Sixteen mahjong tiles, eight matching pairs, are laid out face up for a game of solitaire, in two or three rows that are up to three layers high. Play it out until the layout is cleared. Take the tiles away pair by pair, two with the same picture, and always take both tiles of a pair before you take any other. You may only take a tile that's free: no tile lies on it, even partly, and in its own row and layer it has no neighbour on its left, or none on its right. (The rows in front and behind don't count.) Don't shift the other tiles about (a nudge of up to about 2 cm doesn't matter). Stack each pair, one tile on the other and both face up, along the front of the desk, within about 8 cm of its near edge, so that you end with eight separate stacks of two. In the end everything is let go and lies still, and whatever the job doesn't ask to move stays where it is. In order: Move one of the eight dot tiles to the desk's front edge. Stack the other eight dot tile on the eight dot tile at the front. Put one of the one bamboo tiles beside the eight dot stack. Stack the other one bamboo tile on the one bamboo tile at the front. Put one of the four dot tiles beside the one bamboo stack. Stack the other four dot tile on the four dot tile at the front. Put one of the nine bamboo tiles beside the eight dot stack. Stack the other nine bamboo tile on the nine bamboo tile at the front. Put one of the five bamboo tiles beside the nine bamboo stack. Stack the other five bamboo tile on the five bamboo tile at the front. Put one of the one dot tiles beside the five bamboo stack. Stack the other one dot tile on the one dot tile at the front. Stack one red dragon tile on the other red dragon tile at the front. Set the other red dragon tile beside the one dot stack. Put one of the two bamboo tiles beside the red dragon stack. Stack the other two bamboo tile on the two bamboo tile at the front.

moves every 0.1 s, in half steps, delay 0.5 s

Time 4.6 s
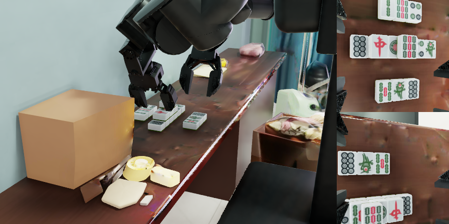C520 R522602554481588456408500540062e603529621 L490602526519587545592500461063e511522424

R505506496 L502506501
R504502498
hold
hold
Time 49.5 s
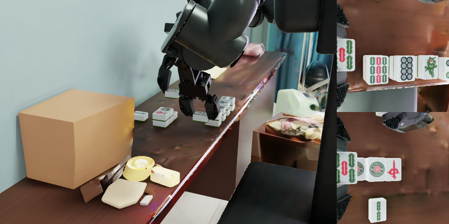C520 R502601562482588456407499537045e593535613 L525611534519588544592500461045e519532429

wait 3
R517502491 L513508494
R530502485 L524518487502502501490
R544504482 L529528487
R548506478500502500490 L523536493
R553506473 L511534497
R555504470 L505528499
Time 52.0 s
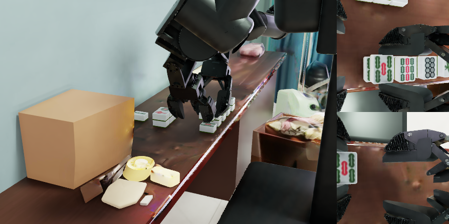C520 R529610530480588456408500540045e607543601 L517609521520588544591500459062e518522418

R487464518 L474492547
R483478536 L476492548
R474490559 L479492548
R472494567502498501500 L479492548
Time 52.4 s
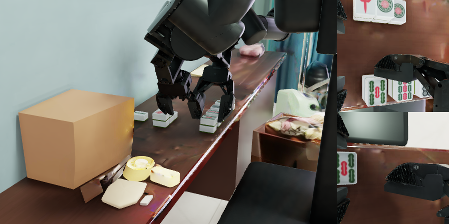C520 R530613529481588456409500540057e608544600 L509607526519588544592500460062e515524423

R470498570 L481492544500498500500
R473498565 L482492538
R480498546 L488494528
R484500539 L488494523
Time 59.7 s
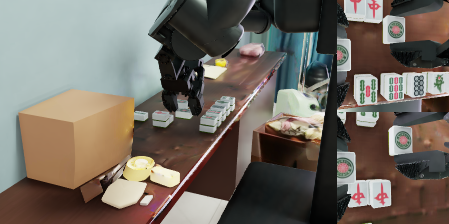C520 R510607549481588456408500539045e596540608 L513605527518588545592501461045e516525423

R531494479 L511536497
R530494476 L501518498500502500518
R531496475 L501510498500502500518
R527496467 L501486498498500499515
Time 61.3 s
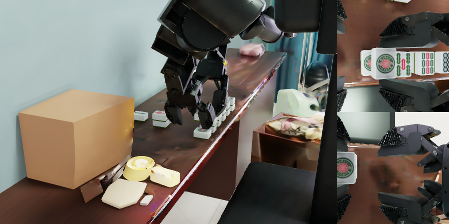C520 R523607519480588456408499540045e598547593 L515609509519587545592500460062e520514409

R498460499500500500507 L477492549500498500500
R487458525 L481492556
R481470552 L478494557
R476488572 L477494558
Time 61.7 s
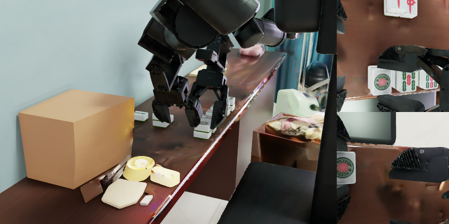C520 R524613517480588456408500540051e599548591 L507607510519588544592500460062e518514411

R475496573501498503500 L478496557501498503500
R477502574 L479496555
R476504572 L482496550
R484502546 L485498533
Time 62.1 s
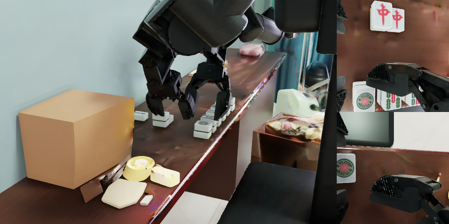C520 R524607520481588455408501540062e598547593 L502605521519588544592499461062e515520419

R486502538 L488498523
R488502535 L489500519
R487504541 L490498520
R490502532 L491498515
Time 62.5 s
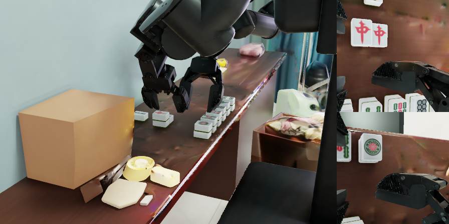C520 R520607533481587455408500539062e600543601 L499604532518587545592500462062e512526428

R492500525 L493500512
R492490525 L492492514
R490482529 L492486516
R489484522 L493488512
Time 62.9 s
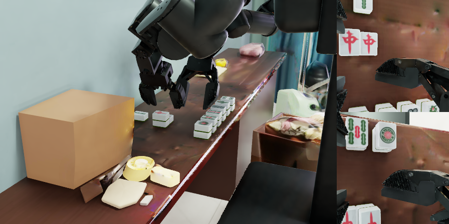C520 R518607541481587455408500539062e601541605 L497603537518587545592500462062e510528433

R493492508 L497496505
hold
hold
hold
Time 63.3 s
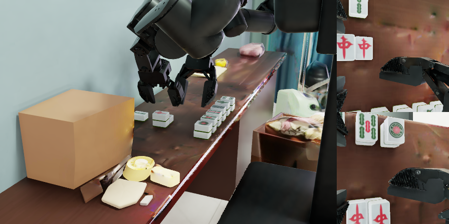C520 R517607546481588455408500539062e602540608 L495602540518587545593500462062e509528436

R492502505 L496518500498498499500
R486504508 L492534502
R480506514 L492544502
R477506512 L496548500
R474506512 L498544499
R473506514 L501540498
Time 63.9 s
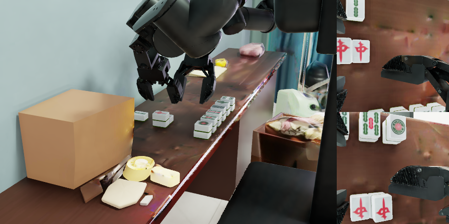C520 R516605548481588456408500539062e601539609 L495601542518588545593500462062e508528438

R473508514 L501524498500498500472
R473508514 L502512497500498500472
R472508511 L501504498500500500477
R471508510 L501500498500500500489
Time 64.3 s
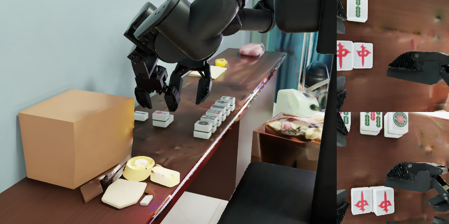C520 R512606550481588456408500539062e599539609 L493609542518588545593500463062e509530440

R471510506 L501482498500500500489
R470512503 L501466498500500500489
R466514491501498498500 L492464486
R466516480 L484474472
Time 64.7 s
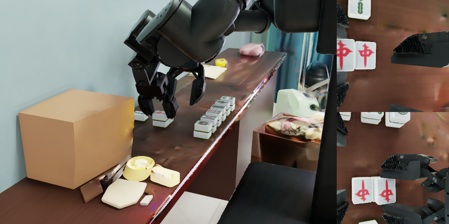C520 R507608552481588456408500539062e596539608 L493613542518588545593500463045e510531440

R468524476 L481484465
R472534476 L488488470
R485538486 L494492478
R495538497 L498494485
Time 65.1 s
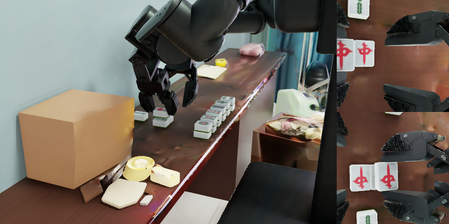C520 R502610553481588456408500539062e591540607 L494609542518588545593500463045e510530439

R501526503500502500471 L501492491
R503512499498502499471 L502494492
R504502498498500499477 L505494496
R501500498500500500489 L504496498
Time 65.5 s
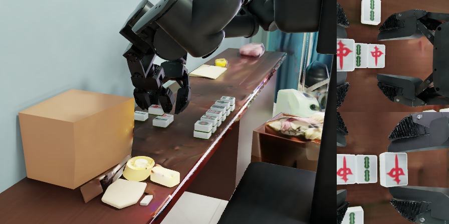C520 R496615548482588456408500538062e585541602 L490606536517588545593500463045e509527434

R501482498500500500489 L503496499
R500468500500500500489 L503496499
R499466502 L503496499
R496474502
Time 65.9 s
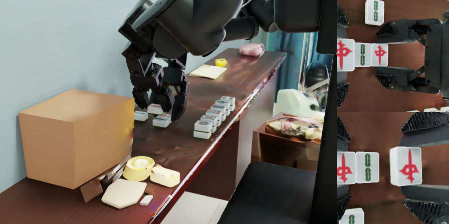C520 R495619548481588456408500539045e584542601 L490604534517588545593500463045e509526432

R498480499 L501496498
R501484498 L501496498
R502486497 L501496498
R503490499
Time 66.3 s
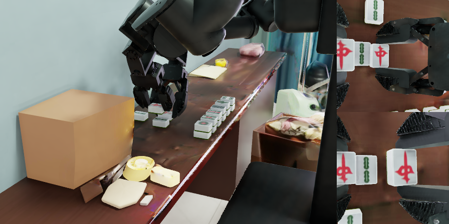C520 R496615547482588455408501538045e585541601 L491604534517588545593500463045e509526432

R505490496 L501498498
R505490496 L503496499
R507490492 L502496501
R505496496
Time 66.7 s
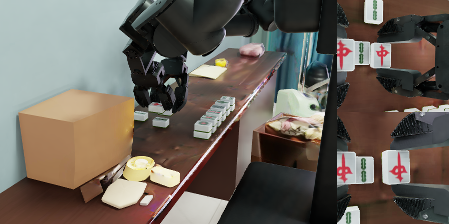C520 R496611547482588455408500539045e585541602 L491603534518588545593500463045e509526432

hold
hold
hold
hold
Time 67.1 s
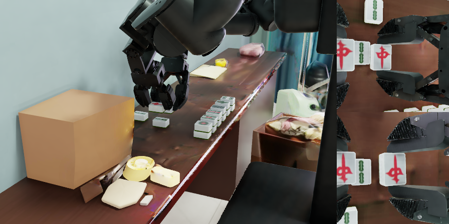C520 R497609546481588455408500539045e585541603 L491603534518588545593500463045e509526431

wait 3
R509496485 L508498484
R517494471 L518498466
R525490450 L526500453
R526486441 L532500447
R530486434 L532500442
R530486434 L532502438500502500490
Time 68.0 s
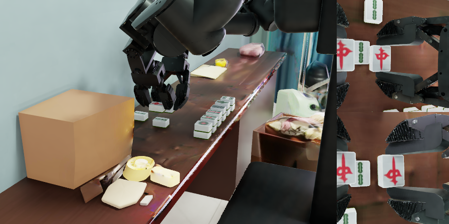C520 R497609546481588456408500539045e585541602 L491602533518588545593500463045e510525430

R529486431498500499490 L531504437
R529486429 L529506436
R529490429 L523508437
R529492429 L520508435
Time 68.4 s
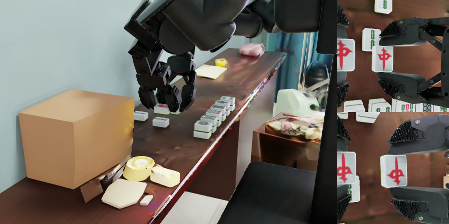C520 R502607537481588456408500539045e586543599 L496601524517588545593500463045e513521422

R528500430499500502490 L513510440498502499490
R528508430 L509510445
R532528442 L508510456
R531542456 L509510461
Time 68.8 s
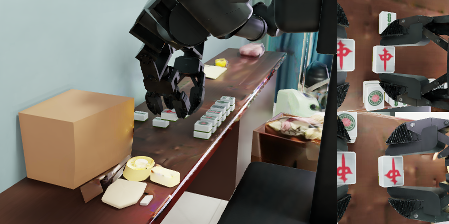C520 R508605524481588456408500540045e586545593 L501602512518587545593501463045e517513411

R527554470 L510510471
R522554476 L510510476
R514544488 L511510481
R505530496 L515512483498502499490
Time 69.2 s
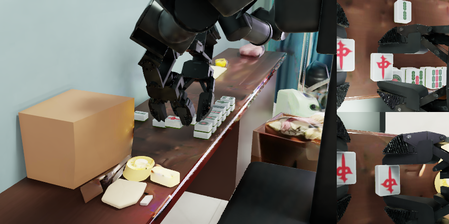C520 R513606511480588456408499540045e587548585 L503603501518587545592500461045e519505405

R497514498500502500518 L517512487
R497504498498502499518 L517512487
R499480497498500499515e484496511 L519512495
R498460499500500500507e478494517 L523512500
